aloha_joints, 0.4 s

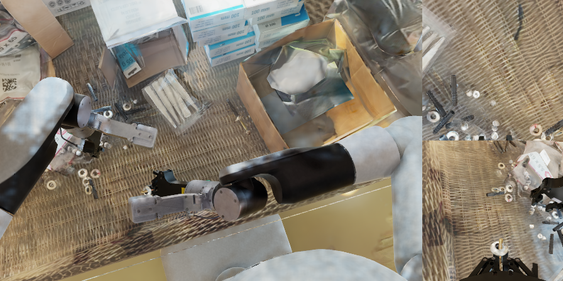R joints 60 28 -86 -121 58 51 -19, 299 141 102, 33 67 -67, 94 -18 28, 4. L joints -85 44 98 -84 1 14 -78, 453 235 52, 0 0 -100, -89 45 0, 34. Camera 183 36 932, 22 -6 -97, -26 -96 0
[-1.491, 0.774, 1.718, -1.472, 0.018, 0.238, -1.354, 0.49, 1.045, 0.481, -1.507, -2.117, 1.004, 0.894, -0.339, 0.05]

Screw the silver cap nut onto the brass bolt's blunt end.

[-1.463, 0.765, 1.732, -1.450, 0.027, 0.231, -1.313, 0.24, 1.045, 0.481, -1.507, -2.117, 1.004, 0.894, -0.339, 0.00]
